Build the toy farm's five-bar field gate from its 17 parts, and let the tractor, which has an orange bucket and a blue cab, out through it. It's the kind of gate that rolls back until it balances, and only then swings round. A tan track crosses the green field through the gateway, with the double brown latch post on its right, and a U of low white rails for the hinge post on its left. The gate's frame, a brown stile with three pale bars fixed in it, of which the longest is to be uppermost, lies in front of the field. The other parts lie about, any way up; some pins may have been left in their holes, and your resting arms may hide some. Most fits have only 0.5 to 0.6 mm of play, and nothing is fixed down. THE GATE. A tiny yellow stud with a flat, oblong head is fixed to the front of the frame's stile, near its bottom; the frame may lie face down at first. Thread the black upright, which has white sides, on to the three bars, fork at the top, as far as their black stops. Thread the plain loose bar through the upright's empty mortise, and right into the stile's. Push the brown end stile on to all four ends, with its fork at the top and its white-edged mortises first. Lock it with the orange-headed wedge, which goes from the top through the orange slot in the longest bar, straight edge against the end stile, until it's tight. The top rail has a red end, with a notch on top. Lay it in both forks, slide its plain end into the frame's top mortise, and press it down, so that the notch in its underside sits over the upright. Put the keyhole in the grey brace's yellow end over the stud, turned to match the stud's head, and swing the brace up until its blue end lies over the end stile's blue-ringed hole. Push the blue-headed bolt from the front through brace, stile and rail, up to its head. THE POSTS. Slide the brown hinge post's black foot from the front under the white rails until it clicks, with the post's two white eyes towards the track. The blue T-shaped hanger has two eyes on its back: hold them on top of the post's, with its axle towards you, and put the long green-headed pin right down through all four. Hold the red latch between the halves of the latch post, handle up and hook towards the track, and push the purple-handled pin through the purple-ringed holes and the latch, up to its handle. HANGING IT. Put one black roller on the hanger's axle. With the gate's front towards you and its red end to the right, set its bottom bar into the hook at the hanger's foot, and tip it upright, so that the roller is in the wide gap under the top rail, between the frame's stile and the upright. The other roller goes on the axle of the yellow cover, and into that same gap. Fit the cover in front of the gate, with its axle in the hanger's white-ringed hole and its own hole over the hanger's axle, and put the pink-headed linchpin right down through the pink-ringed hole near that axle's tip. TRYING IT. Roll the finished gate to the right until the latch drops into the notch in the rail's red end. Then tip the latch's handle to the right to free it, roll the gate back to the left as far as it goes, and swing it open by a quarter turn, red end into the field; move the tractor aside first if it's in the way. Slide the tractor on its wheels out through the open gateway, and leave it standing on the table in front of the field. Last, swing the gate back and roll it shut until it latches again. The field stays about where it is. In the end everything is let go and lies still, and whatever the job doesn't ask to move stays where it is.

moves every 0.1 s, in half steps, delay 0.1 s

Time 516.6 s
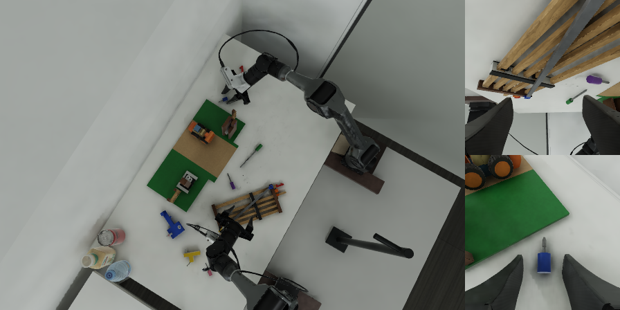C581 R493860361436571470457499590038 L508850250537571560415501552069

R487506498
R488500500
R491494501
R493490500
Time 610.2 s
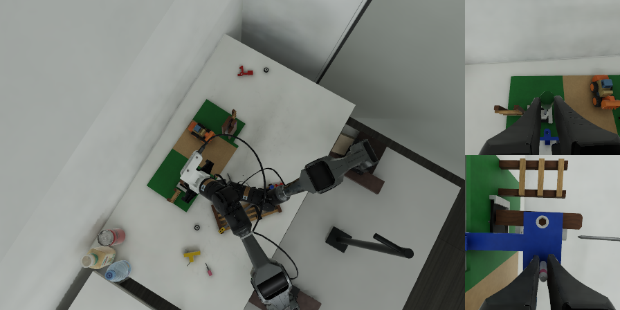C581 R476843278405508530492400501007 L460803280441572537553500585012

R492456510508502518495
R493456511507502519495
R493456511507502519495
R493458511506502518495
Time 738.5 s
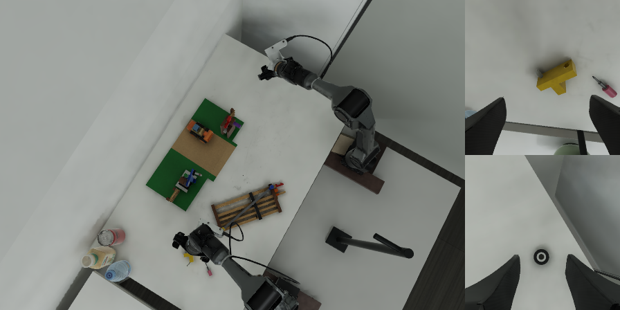C581 R534853389476586545587498550044 L463846216477594474591511460083

L495514499531456489500
L495514503532456491500
L494512506532454491500
L492512510532454491500
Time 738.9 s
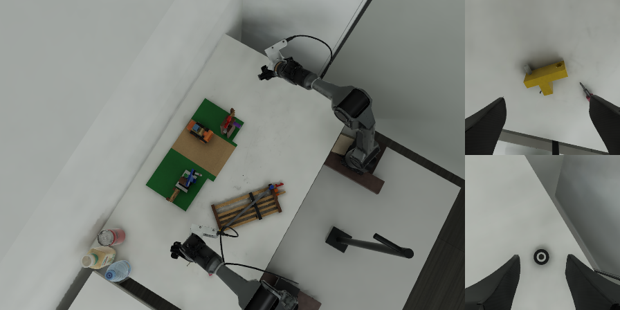C581 R534853389476586545587498550044 L464847213490597480598507483083

L492512510532454491500
L487516513531456493500
L482518517530460496500
L482524520524472497500
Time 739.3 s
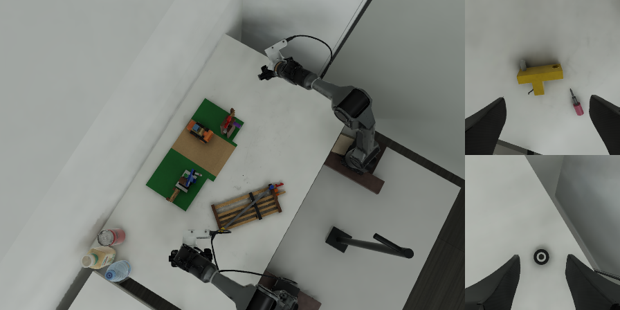C581 R534853389476586545587498550044 L465848211499599489600501507083

L482530520519482501500
L480534521514490504500
L482538520512492505500
L483540519511492503500
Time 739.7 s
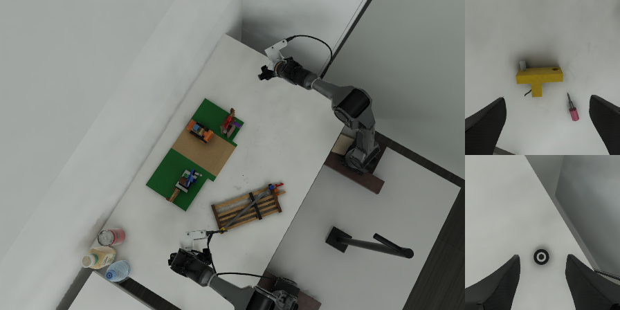C581 R534853389476586545587498550044 L464849211502600494599499514083

L483540519511492503500
L483534519511492503500
L483528519511492503500
L483524519511492503500
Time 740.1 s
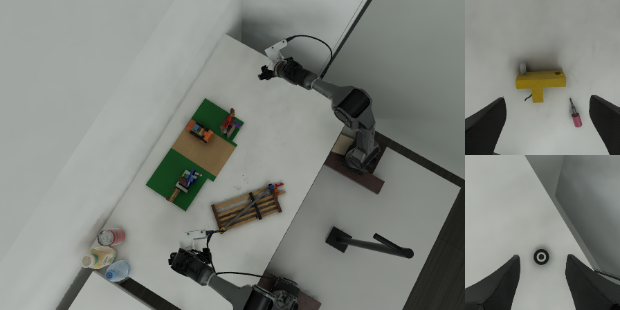C581 R534853389476586545587498550044 L464851211502600494599499515083

L483522519511492503500
L483522519511492503500
L483520519512492505500
L486516515509494504500
L490510511506496503500
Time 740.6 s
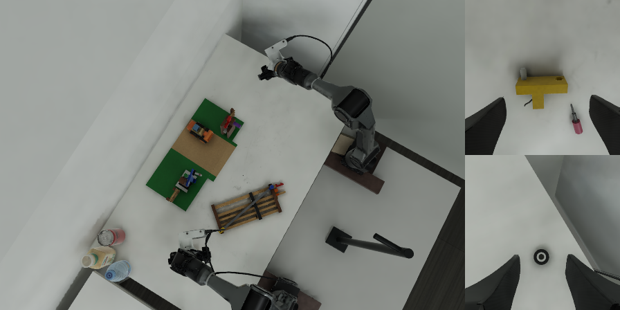C581 R534853389476586545587498550044 L463853212502600497599499517083

L494506506
L498502504
hold
hold
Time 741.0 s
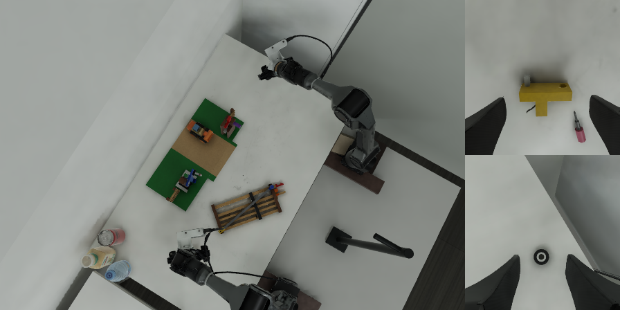C581 R534853389476586545587498550044 L462854213501600499598499519083

hold
L498512501498504501500
L498524501498508501500
L498522501498508501500
L498522501498508501500
L498520501498506501500
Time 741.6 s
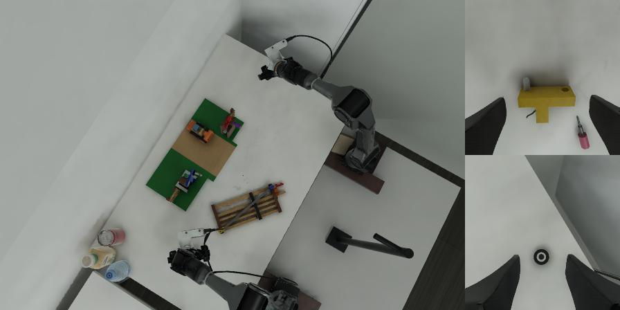C581 R534853389476586545587498550044 L462857213501600499598499517083

L498520501
L498518501
L498516501
L499516503
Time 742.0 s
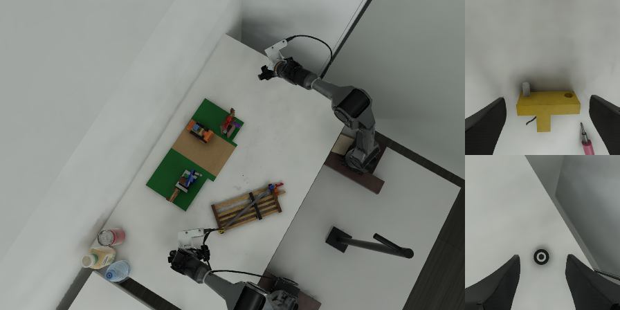C581 R534853389476586545587498550044 L462860213501600498599499517083

L501516502
L501514502
L502508503
L502504503
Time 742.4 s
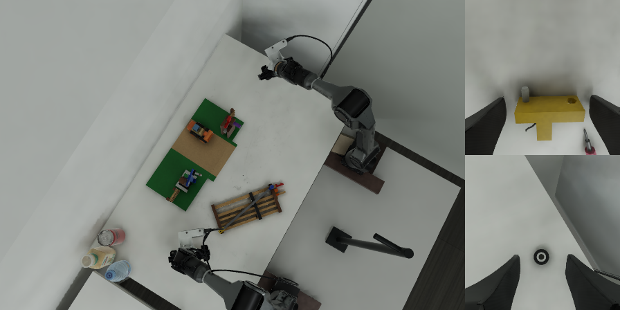C581 R534853389476586545587498550044 L462863213501600498598499517083

hold
hold
L500500504500504500460
L500500504500504500460
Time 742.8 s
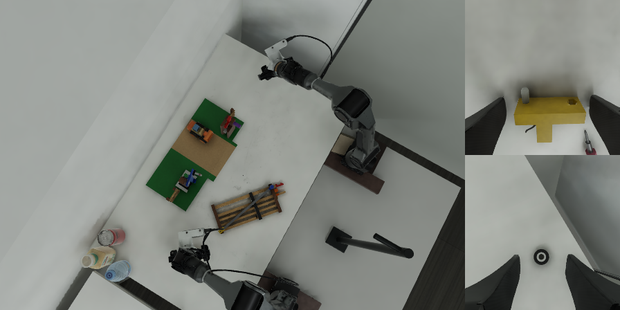C581 R534853389476586545587498550044 L462863213501600498599499517076

L501500502500504500460
L501498502500502500460
L501498502500502500460
L500498500500500500460
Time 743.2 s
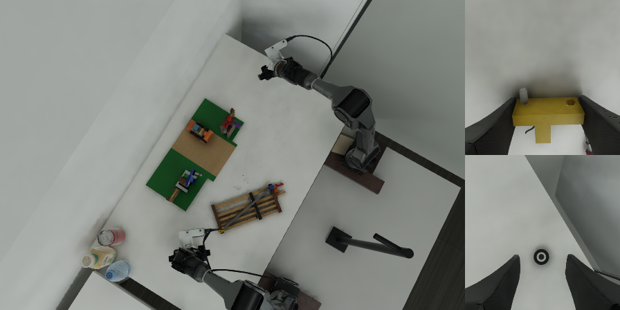C581 R534853389476586545587498550044 L462863213501600498599499516060

L498498501
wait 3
L502486499
L502470496497498499490
L501454518500496500490
L498440540
L496456556504494502490
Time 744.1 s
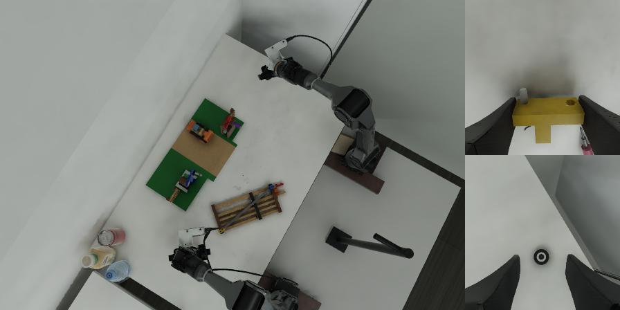C581 R534853389476586545587498550044 L462860215501600498599499516060

L497476555504494502490
L498494540504492502490
L499512522500494500490
L498520508
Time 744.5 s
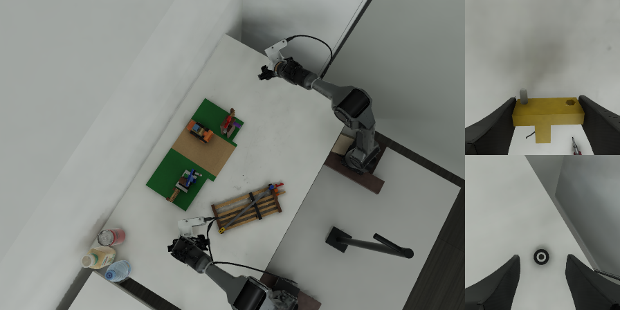C581 R534853389476586545587498550044 L462857223500600499598500517060

L495520503501498502490
L492514502
L496514500
L499516498
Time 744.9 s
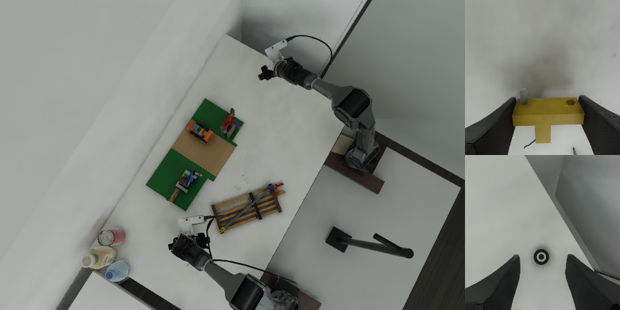C581 R534853389476586545587498550044 L462860224500600499598500518060

L501512497
L501514497
L502514499
L502512499
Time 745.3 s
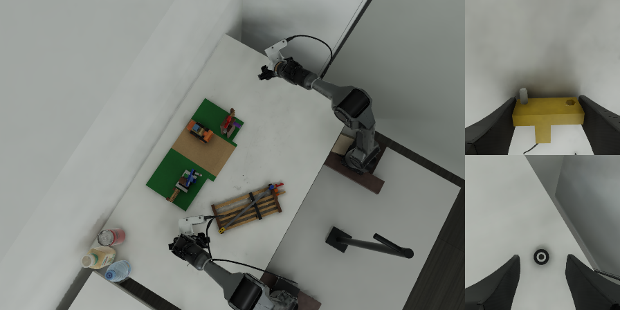C581 R534853389476586545587498550044 L462863224500600499598501518060

L502508499
hold
hold
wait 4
L499502498502500499519
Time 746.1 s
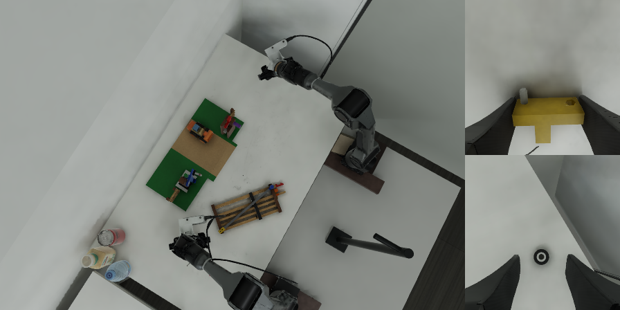C581 R534853389476586545587498550044 L462863224499600499598501518060

L499502498502500499519
L500502500500500500515
hold
hold
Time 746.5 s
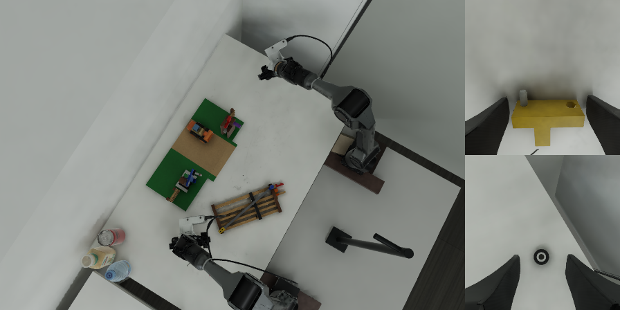C581 R534853389476586545587498550044 L462864224499600500598501518076

L500498496
hold
L503490494498498497500
L507482491
L502468492496498498500
L499456491
L495446499505490504500
L491442505511482507500
